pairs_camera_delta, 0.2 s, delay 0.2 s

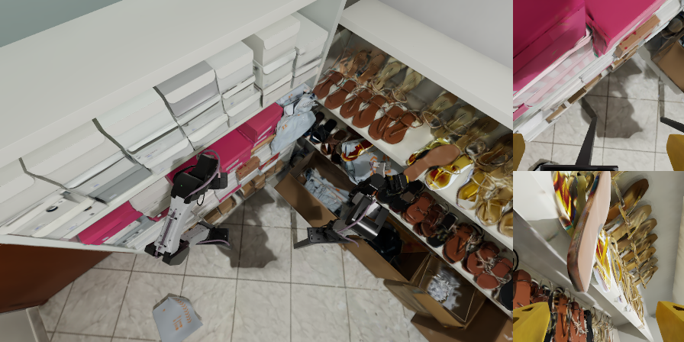R 675 34 964, 97 -24 7, 7 -2 -100, 70. L -194 31 856, -2 -8 100, 100 0 2, 94. Camera 1276, 0 -41 -91

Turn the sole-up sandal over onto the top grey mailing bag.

R: position x=+3 y=-11 z=+0 rotation rx=+0.3 ry=-0.2 rz=-1.7 grip=-1 | L: position x=+0 y=+0 z=+0
